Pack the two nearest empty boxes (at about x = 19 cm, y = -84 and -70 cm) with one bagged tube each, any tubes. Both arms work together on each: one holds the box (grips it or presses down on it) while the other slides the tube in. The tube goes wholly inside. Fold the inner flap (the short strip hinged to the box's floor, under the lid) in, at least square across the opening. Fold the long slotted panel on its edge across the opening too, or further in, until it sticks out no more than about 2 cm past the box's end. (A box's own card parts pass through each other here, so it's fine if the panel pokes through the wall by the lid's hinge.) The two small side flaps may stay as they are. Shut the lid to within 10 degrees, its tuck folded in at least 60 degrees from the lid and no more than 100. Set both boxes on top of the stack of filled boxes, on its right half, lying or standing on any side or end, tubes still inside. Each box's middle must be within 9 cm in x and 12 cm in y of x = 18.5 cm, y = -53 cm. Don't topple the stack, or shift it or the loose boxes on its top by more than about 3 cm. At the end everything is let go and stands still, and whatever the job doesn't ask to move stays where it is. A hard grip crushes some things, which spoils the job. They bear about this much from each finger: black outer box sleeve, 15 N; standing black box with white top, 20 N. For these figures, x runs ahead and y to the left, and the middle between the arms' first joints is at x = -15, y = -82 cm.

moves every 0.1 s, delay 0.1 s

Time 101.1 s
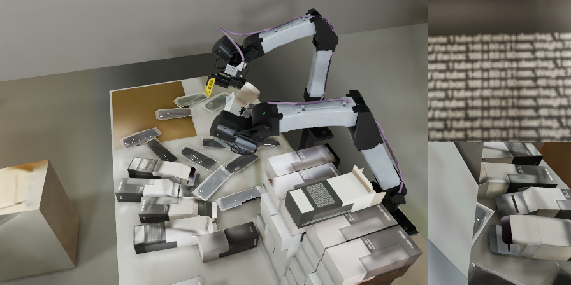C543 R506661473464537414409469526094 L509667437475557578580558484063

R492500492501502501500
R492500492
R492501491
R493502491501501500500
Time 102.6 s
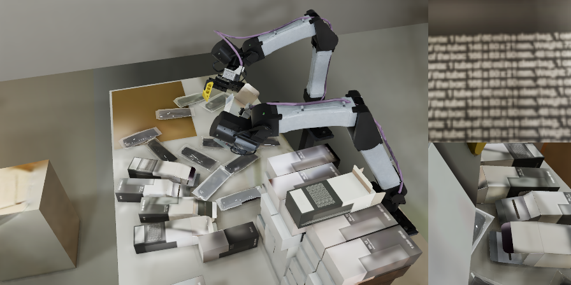C543 R505661468463538415408470526094 L509667437474558578580558484063

R497498501 L502497501
R498499501 L502497501
L502497500
L502498501
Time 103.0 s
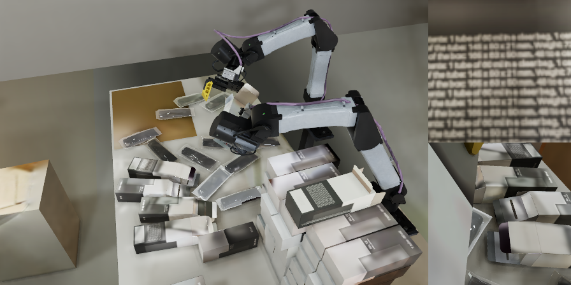C543 R504661468463538415409469526094 L509667437474558578580558484063

L502498501
L502497501
L502497500
L501497500
L501497501
L501497501
L501497501
L501497500
L501497500
L501497501
R503499502 L501497501
R505498504500499500500 L500497501
R508497509499498500500 L500497500
R511495513498497499500 L500497500
R515494522498497498500 L500498500
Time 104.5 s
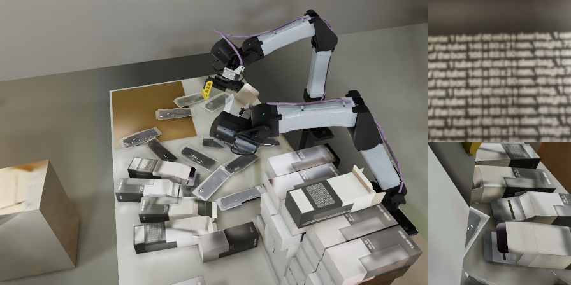C543 R504661469462538415409467526094 L509667437475557578581557484063

R520491525497496498500 L498499499
R527491530496495498500 L497499499
R533490533494494497500 L497500498
R537487533493493498500 L497501497497498501500
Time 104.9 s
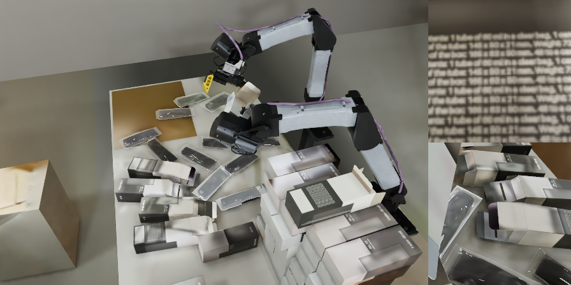C543 R505661480460538417410465527094 L510667438477556580581557484063

R538485533491493499500 L497501497497498501500
R532488526491494498500 L497501497497498501500
R526492520490496497500 L496502497497498501500
R521496506490496495500 L496503497
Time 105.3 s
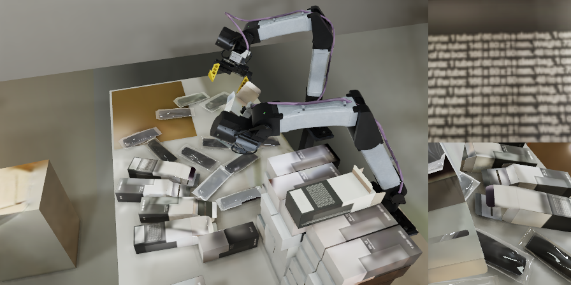C543 R510658494459537416412461526094 L510666438476556579580557484063

R519495497491496494500 L497503497
R516492492491496495500 L498502498
R513491492491497495500
R512492492491498495500
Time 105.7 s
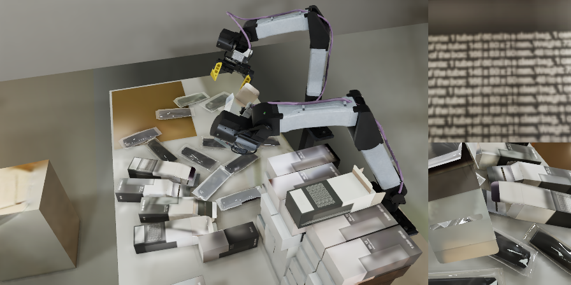C543 R512659497461536415411461525094 L509667437475557578580558484063

R511492492492499494500
R510493494493499495500
R508495495494500495500
R506497496496500497500
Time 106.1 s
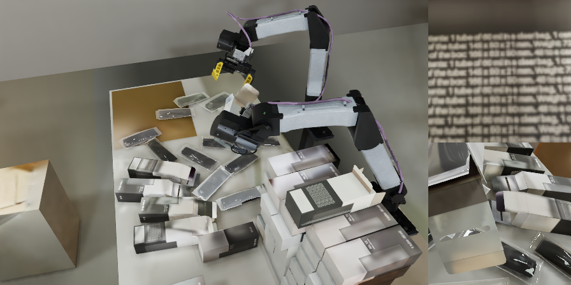C543 R513658495463533413410464525094 L509667437474558578580558484063

R504498498
R503500499
R502500499
hold
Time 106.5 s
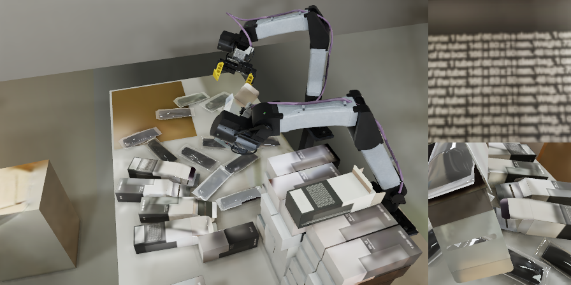C543 R514658495463531412409468526094 L509667437474558578580557484063

hold
hold
hold
hold
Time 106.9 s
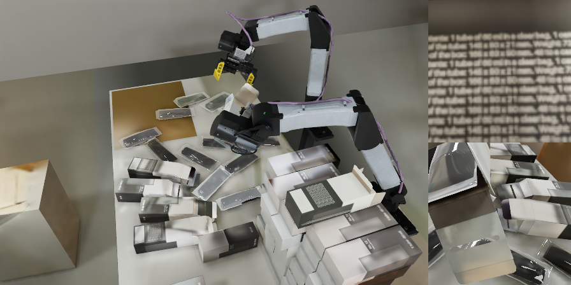C543 R515657495463531412409468527094 L509667437474558578580557484063

hold
R490506504496514505500
R480512507491529510500
R484519508487538511500
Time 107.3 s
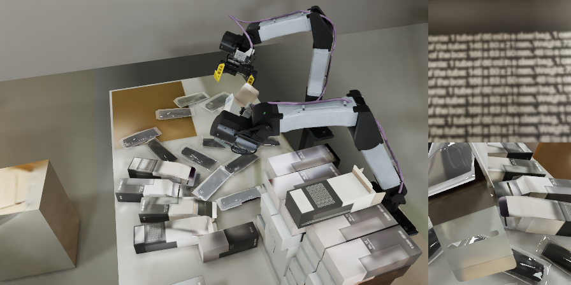C543 R516661494459529414410470532094 L509667437474558578580557484063

R478517511486544515500
R485532510484548513500
R495544508481552510500
R487533499482545510500
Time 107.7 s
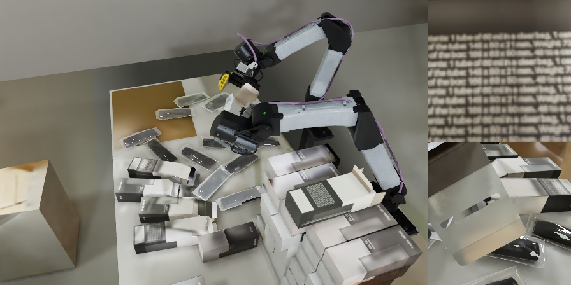C543 R517673494441525423420473553094 L509667437474558578580557484063

R478518492483538511500
R466501486485530513500
R457490484486523513500
R459471495488516515500
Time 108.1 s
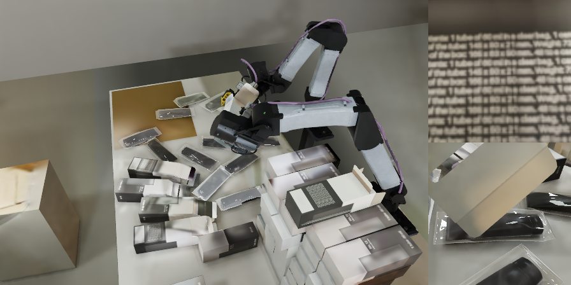C543 R515687487426522436433482571094 L509667437474558578580557484063

R466457510491512517500
R477454519494508518500
R487465521496506514500
R496474521497504511500
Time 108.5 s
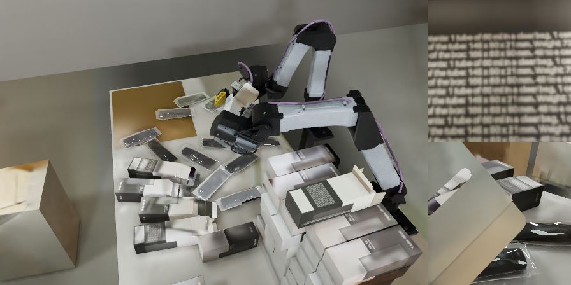C543 R509682486420510440440483578094 L509666437474557578580558484063

R500475518497503510500
R503473518497503511500 L502503501
R504472517498504512500 L502503500
R507480513499504512500 L502503500
